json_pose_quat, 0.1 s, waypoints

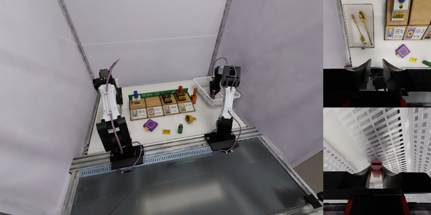R 429 -472 31, 22 -8 -97, -35 -93 0, 32. L 209 327 227, 58 0 -81, 0 -100 0, 38. Camera -432 176 756, 72 -14 -68, -19 -98 0
{"right": {"position": [0.429, -0.472, 0.031], "rotation": [0.021, 0.977, -0.179, 0.114], "gripper": 0.032}, "left": {"position": [0.209, 0.327, 0.227], "rotation": [0.001, 0.952, 0.001, 0.305], "gripper": 0.038}}

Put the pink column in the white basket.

{"right": {"position": [0.430, -0.472, 0.033], "rotation": [0.022, 0.976, -0.178, 0.122], "gripper": 0.050}, "left": {"position": [0.208, 0.327, 0.227], "rotation": [0.003, 0.952, 0.003, 0.305]}}
